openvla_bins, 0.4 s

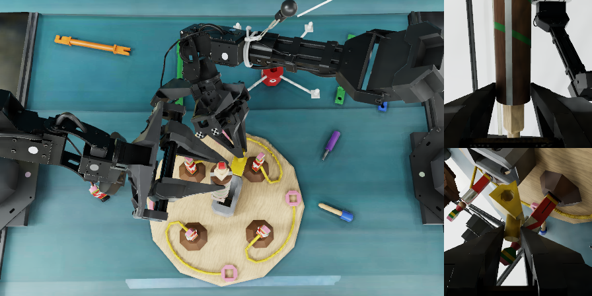R 32 2 710, 36 86 35, 39 -48 78, 14. L -7 36 531, 92 21 33, 12 -96 26, 29. Camera 775, 1 -28 -96

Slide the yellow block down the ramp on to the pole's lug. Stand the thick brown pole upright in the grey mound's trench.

128 129 128 128 129 128 0 132 130 137 125 128 131 67
